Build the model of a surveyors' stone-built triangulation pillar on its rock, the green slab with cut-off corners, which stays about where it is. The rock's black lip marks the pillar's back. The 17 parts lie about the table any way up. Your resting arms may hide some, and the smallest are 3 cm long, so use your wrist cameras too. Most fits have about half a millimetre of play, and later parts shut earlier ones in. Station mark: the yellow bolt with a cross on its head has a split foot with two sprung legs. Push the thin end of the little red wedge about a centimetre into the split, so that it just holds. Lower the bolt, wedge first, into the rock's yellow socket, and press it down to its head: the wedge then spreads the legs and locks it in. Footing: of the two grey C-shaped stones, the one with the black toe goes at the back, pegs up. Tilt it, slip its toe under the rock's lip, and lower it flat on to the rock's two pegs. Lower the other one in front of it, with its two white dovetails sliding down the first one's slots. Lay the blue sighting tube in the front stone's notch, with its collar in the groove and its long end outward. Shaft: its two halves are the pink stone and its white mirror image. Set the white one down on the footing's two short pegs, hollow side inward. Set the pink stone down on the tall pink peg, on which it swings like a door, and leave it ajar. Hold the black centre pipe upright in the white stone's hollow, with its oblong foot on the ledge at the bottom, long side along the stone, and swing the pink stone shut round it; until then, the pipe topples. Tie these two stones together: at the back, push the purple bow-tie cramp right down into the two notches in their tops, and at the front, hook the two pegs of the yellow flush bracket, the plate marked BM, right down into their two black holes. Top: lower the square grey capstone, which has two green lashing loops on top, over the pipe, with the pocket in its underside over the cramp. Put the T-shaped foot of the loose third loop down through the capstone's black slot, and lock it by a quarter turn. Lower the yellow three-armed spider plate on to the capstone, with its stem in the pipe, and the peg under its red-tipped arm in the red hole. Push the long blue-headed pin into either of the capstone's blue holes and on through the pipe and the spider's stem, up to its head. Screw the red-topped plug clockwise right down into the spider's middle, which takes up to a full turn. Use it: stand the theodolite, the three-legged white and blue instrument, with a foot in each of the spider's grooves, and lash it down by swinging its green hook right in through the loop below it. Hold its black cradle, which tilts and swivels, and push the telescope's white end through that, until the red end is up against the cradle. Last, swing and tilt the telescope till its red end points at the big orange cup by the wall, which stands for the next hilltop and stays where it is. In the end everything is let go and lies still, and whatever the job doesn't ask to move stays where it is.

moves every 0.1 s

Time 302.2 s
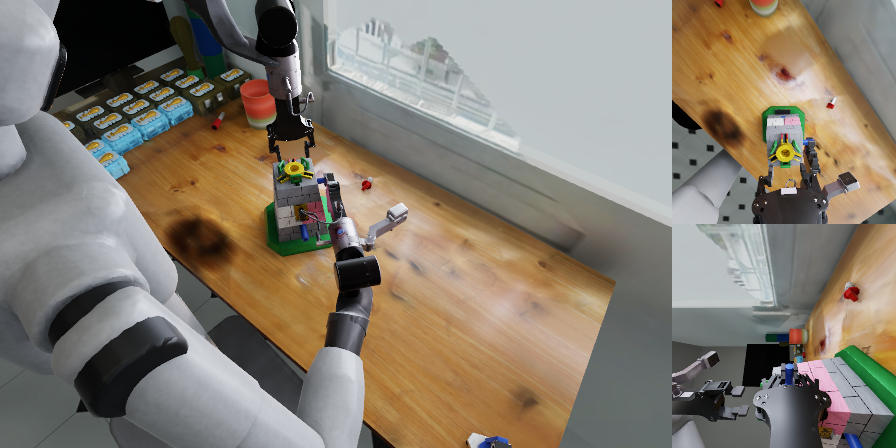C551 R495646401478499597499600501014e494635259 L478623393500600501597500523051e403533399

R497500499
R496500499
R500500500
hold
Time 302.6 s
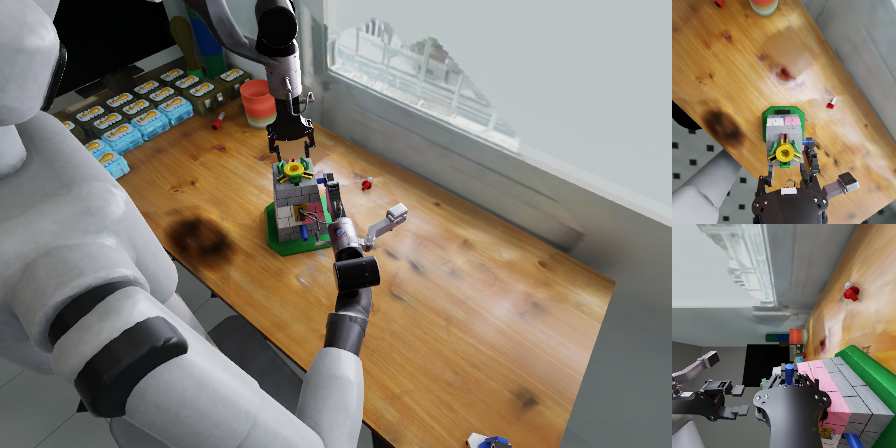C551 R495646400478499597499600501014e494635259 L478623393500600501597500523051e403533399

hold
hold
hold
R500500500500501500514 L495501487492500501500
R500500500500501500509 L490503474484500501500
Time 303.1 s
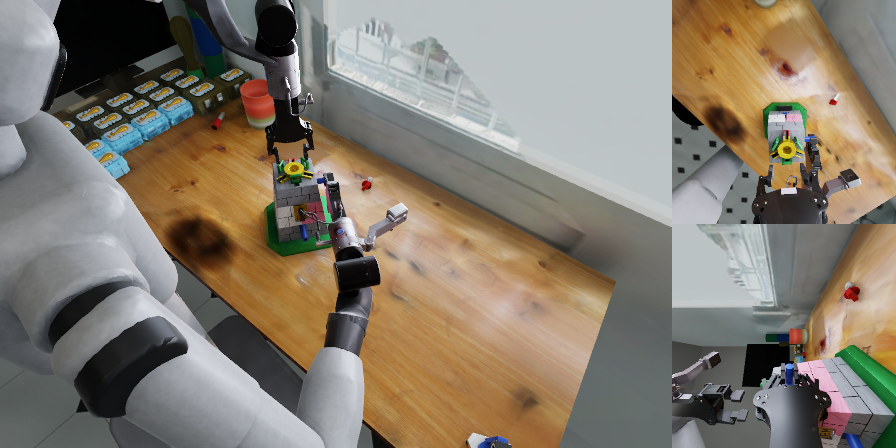C551 R495646401478499597499600501018e494635259 L477624390499600493597502523051e402533401

R515500501500500500508 L489504472483500501500
R531501501 L491504476485500502500
R541500502 L492503478487500502500
R530502504499504491500 L491503475484499501500e495506509
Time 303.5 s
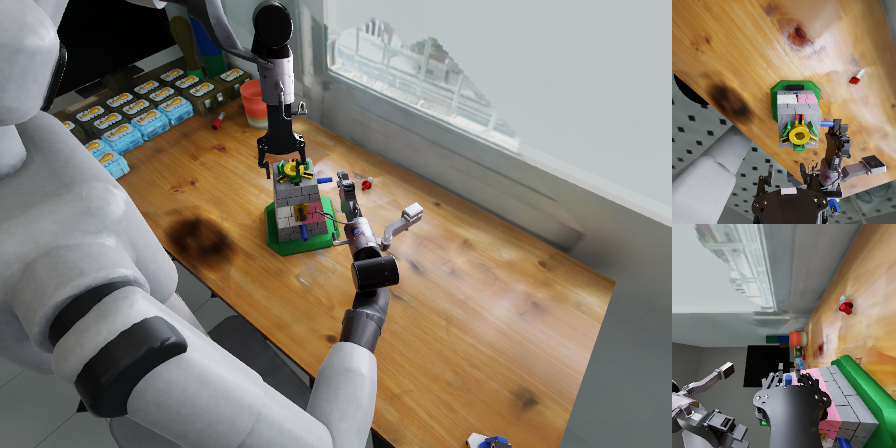C551 R504647401478500597501600500022e497634261 L474625379497596472597509522051e400538406

R518505506497505483500 L488503469481499501500e493508510
R510505506497504481500 L487503474481498503500
R509505506497504482500 L489500475481498503500
R510504505497504482500 L490497475481498503500
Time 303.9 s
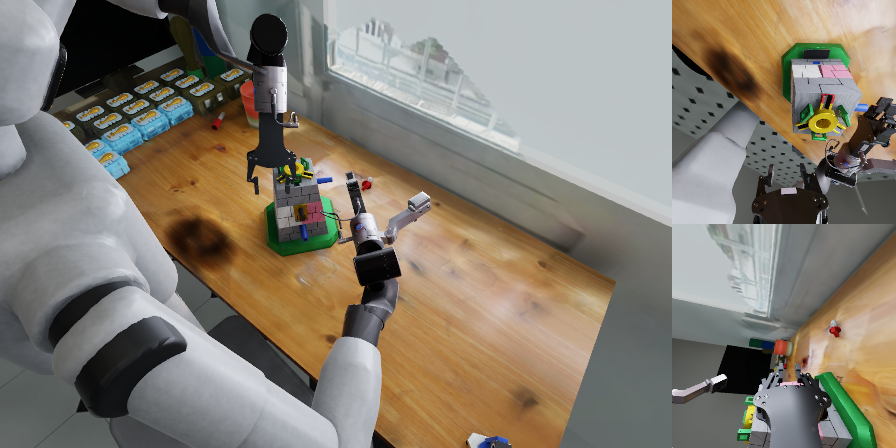C551 R509649404485509598527596495022e499633262 L469625368496585447596518521051e398543411

R510503505498504482500 L490496475481497503500
R510502505498504481500e500501503 L490497475481497503500
R509503506498504481500e499502504 L490497475480497503500
R510500506500504482500 L491494479481497504500
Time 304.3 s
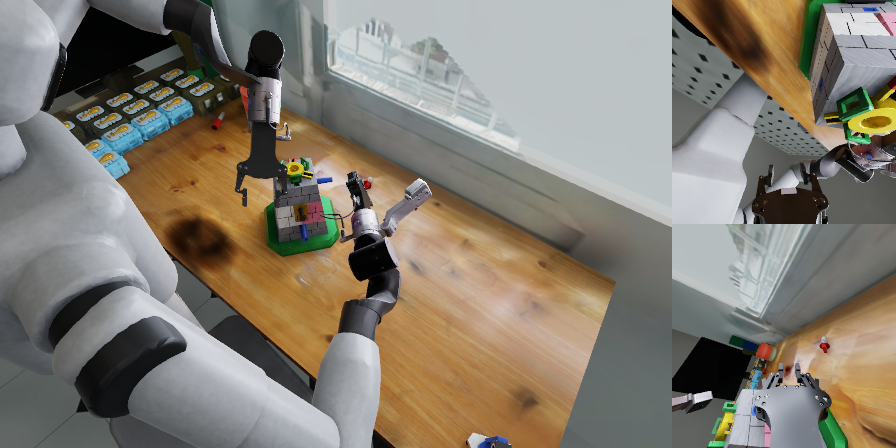C551 R513651406494515599552585490022e499632263 L466623358495567426594528519051e395550416

R510501506500503482500 L492492482481496505500e496515509
R509500506500502482500 L493491483481496505500e496516508
R509499506500502481500 L491493485482496506500
R510499505500502481500 L491492485482495505500
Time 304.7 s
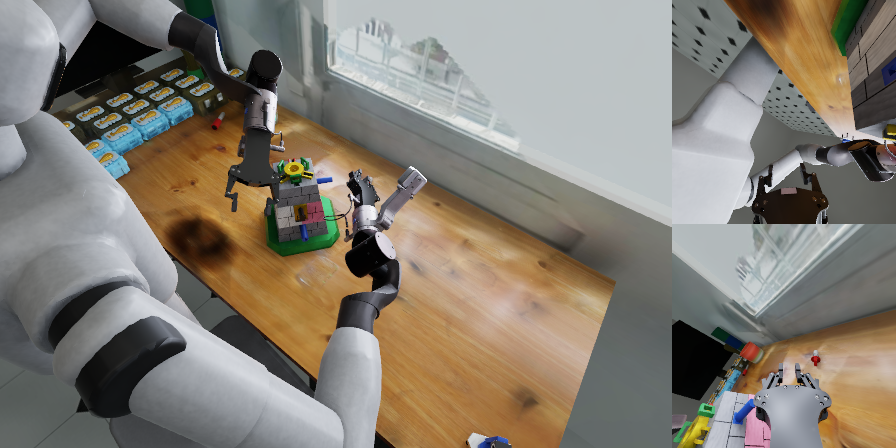C551 R516651408501516599573568489022e501632265 L463619350496545411591539516051e394557420

R510499505500502481500 L492491484481495505500
R510498505501502481500 L494490488481495506500
R508497505501501482500 L495490491482495506500
R507498505501501482500 L496489493483495506500
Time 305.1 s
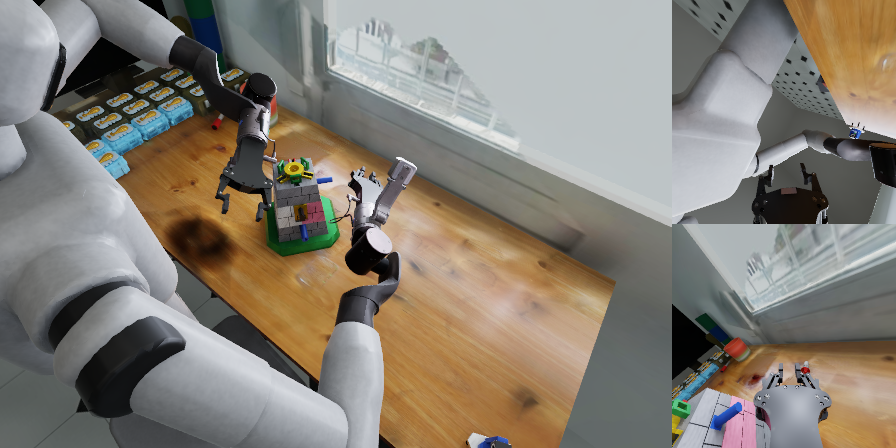C551 R520650410506514599588545488022e502630267 L461615346501520402586550511051e391566423

R507497506501501481500 L495489493482495507500
R506497506501500481500 L495489494482495507500e488529507
R506495506502499481500 L495489494482495506500e486531507
R505496505502499481500e499502506 L497489498482494507500
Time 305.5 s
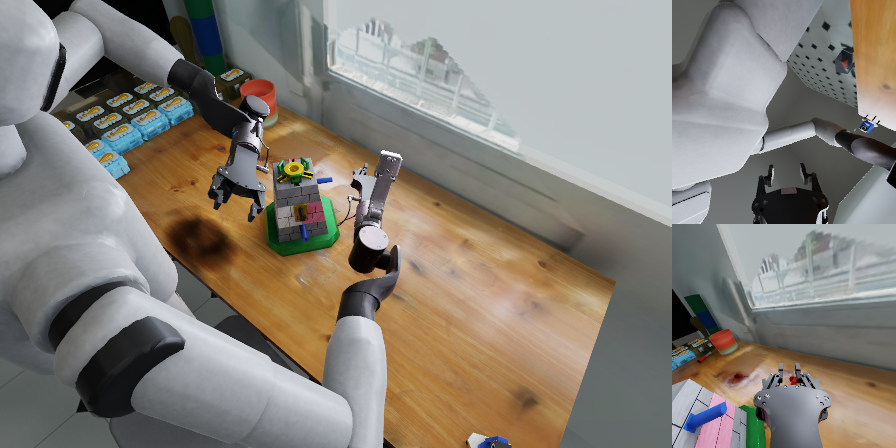C551 R522649412509510599598519489022e504630269 L460610343508495400581559503051e387576426

R503496505502499482500e499502506 L498491501483495508500
R503495505502498483500 L498492503483495508500
R504496506502498481500 L498492503483495509500e485528502
R502495506502497481500 L498492504483495509500e482530501
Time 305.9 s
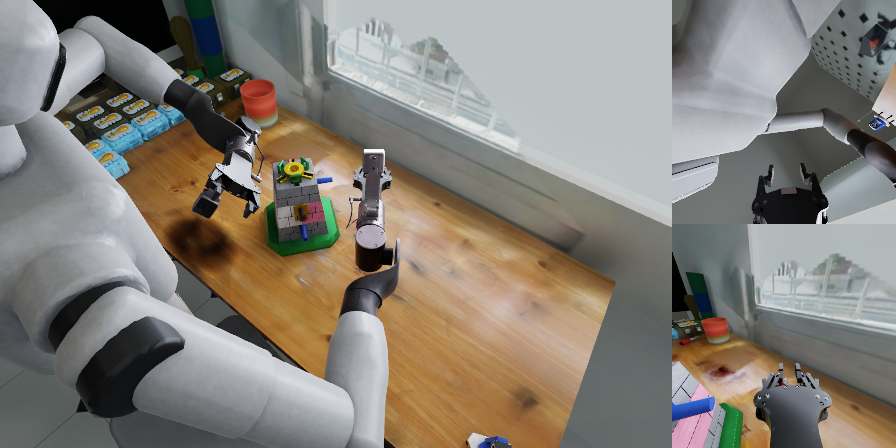C551 R523647414508504600599492492022e504629271 L459606344517473405573568493051e382585426

R500497506501497482500 L500492505482494508500
R500496505502497482500 L500495507482494509500
R500496506502496482500 L499497510483495509500
R500497506501496482500 L499498511484495509500e481526497
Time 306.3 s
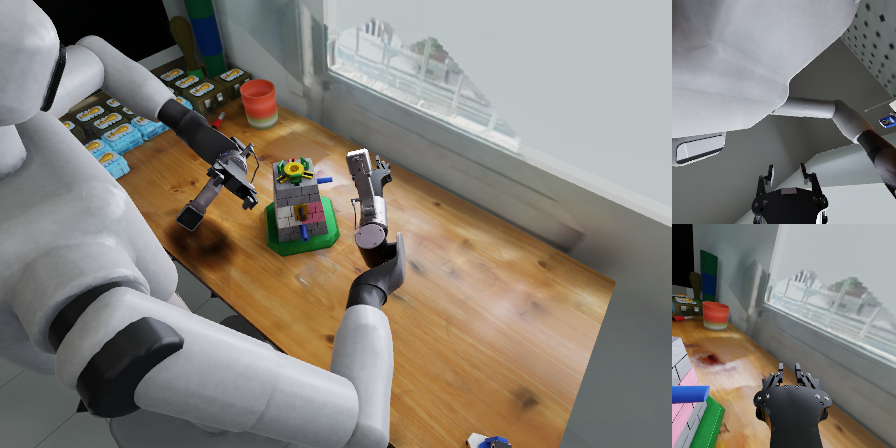C551 R522646417503501600594466497022e506628274 L460604348528454416566573481051e377593426

R499497505501496481500 L500499511484495510500e479528495
R498498505501495481500 L501498513482494510500
R498499505501494482500 L500499513483495509500
R498499505501494482500e501498509 L499502513484496509500
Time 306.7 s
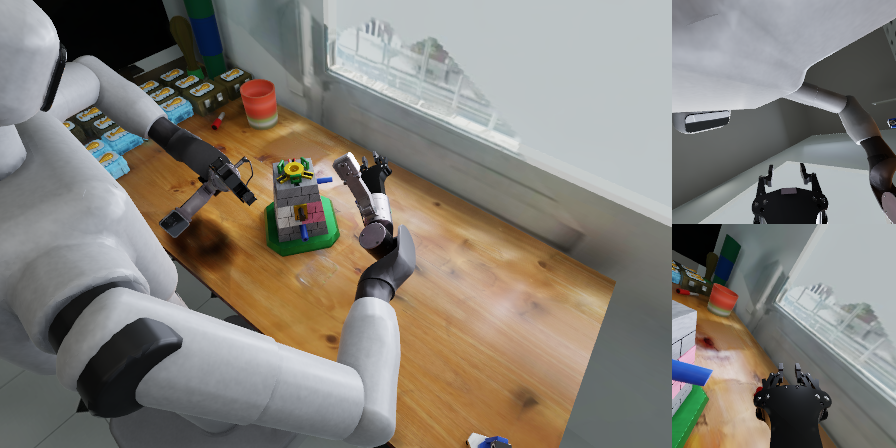C551 R521646419495500600581442504022e508626277 L461603353541440432558575468051e370602424

R497499505501494482500e501499508 L500505515483496510500e479523492
R497500505500494483500 L500507516483496510500e476525490
R497501505500494483500 L500505518483495510500
R496502504500493483500 L499507517484495510500
